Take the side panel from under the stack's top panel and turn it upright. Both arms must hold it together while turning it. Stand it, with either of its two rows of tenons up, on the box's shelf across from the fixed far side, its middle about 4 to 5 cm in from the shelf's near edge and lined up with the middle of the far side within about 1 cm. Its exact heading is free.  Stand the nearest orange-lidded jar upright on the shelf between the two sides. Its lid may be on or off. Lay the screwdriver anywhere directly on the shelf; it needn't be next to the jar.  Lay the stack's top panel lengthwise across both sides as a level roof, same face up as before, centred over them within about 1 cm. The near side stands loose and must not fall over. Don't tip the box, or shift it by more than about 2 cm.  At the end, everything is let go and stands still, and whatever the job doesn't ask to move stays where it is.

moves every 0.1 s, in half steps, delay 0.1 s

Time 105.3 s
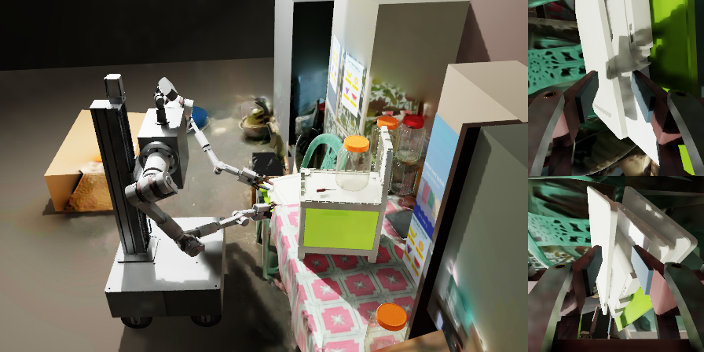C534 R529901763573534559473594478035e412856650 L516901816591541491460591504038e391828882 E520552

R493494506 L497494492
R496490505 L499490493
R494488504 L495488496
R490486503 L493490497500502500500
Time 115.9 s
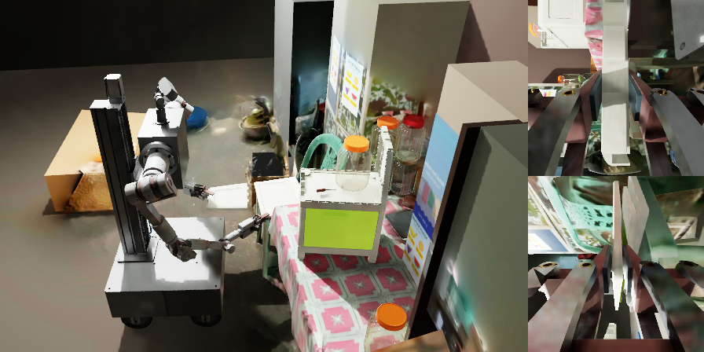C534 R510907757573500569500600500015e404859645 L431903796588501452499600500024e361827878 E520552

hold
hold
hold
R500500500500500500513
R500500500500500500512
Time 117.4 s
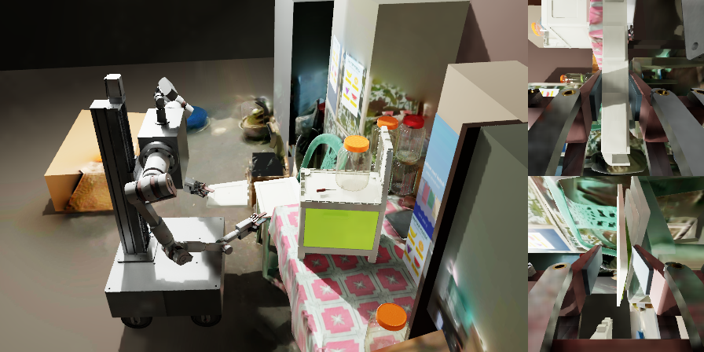C534 R506905753573499569501600500035e398860640 L431897796588501453499600500024e362823881 E520552

R423490467500502500506 L512452498500504500490
R409484474500504500506 L522460498500506500490
R394476485501504503511 L535474499500508500490
R385470492501506503508 L546484497500510500490
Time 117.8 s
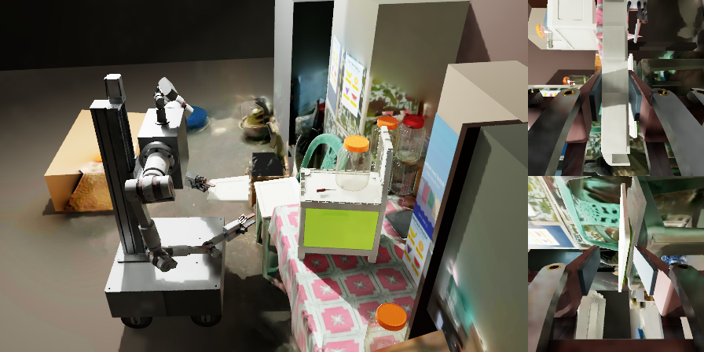C534 R489902748573499568501600500041e381860633 L434888796587501450499600500024e365817887 E520552

R391468497500506500510 L558494495500512500490
R400468501499504502507e408472493 L565502494500514500490
R436464509501502503507e441480498 L566504496501514498490
R467462519502502501500 L564502496501514498490
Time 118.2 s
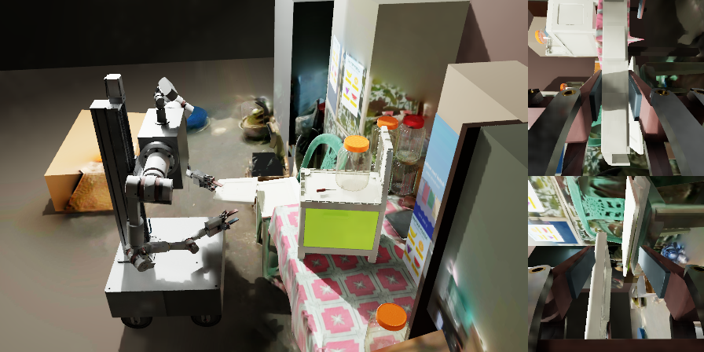C534 R467896747576500565500600500052e360855632 L446887794582501442498600500024e374815891 E520552

R500466522 L553502496501510498490
R519470523 L544502498501508498490e523502503
R519478518 L529502499500506500490
R514484512 L520500499
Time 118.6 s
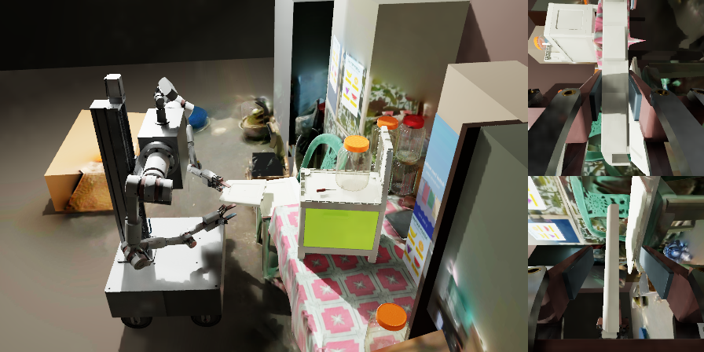C534 R467890751576501565499600500054e357854633 L456888794577501436498600500024e381815892 E520552

R507492505 L509500499
hold
hold
hold
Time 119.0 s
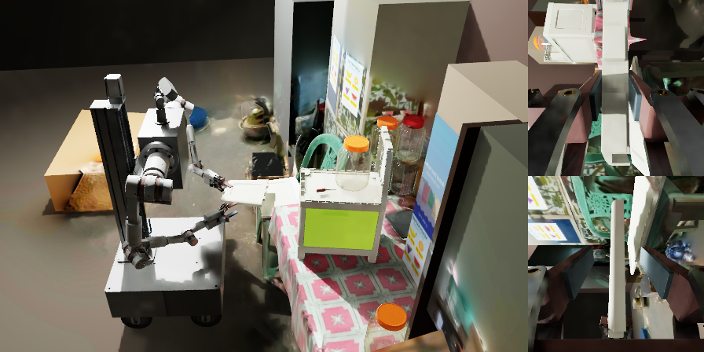C534 R468888752576500565500600500054e358854634 L458888794577501436498600500024e382815892 E520552

hold
R504502506
R509502510
R520500519499498502500
R529500525
R535498531
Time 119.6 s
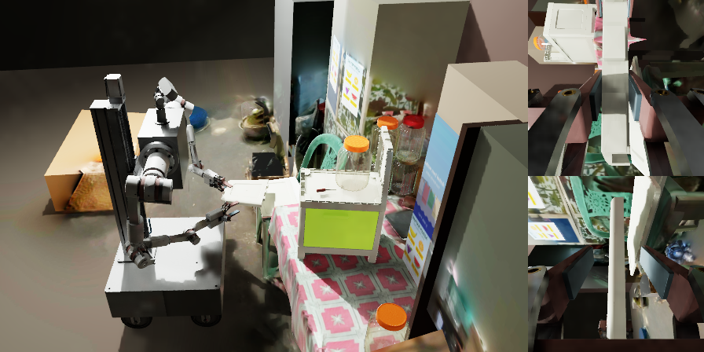C534 R471888755576501565499600499054e361855636 L458888794577501436498600500024e382815892 E520552

R538500535499498502500
R540498535
R540498533
R534500529
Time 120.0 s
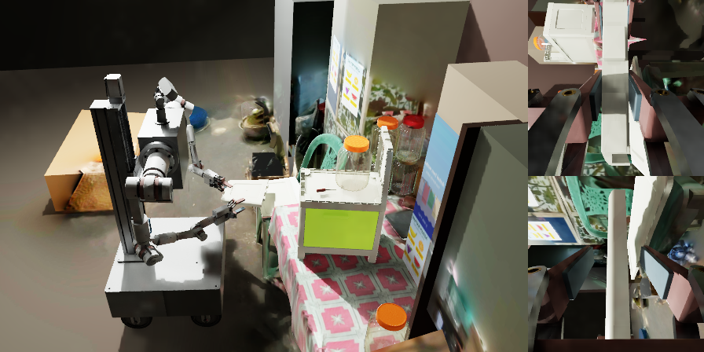C534 R479889762575502566498600499054e368856642 L458888794577501436498600500024e382815892 E520552

R529498525
R519498516
R513498512e522504504
R507502505500500500460e516504498
